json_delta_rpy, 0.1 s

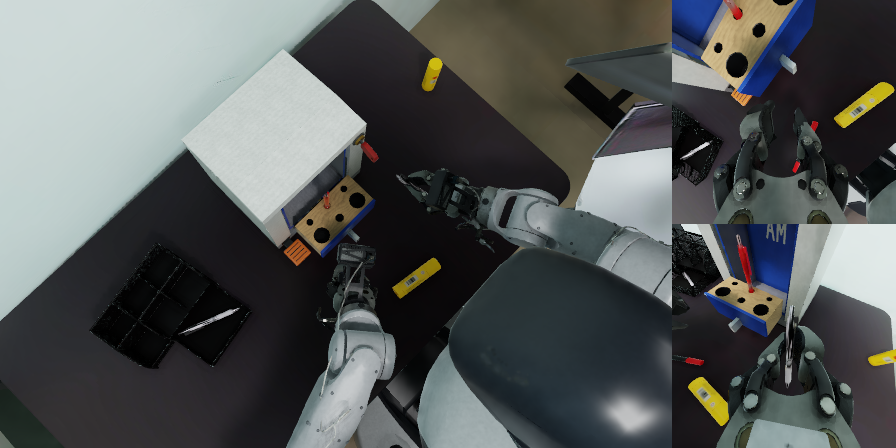R 369 -197 172, 88 37 -31, 42 -90 12, 10. L 329 11 123, 50 -41 -76, -75 -64 -15, 23. Camera 253 126 1334, 14 -13 -98, -70 -71 0

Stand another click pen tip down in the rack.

{"right": {"position": {"x": 4.0, "y": 8.1, "z": 8.8}, "rotation": {"roll": 1.6, "pitch": -3.2, "yaw": -1.0}, "grip": 0.02}, "left": {"position": {"x": -6.7, "y": 2.8, "z": -5.0}, "rotation": {"roll": 2.8, "pitch": 2.4, "yaw": -1.4}, "grip": 0.20}}
